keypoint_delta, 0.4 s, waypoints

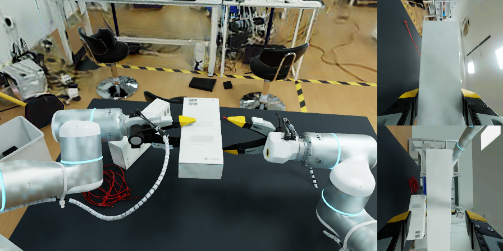R 108 587 602, -100 -4 3, 4 -100 2, 109. L 8 584 614, 100 3 7, 3 -100 3, 76. Camera 792, 0 67 74, 100 0 0

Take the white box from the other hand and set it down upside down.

R500499500501505501501496501 L498498501499538497500467499
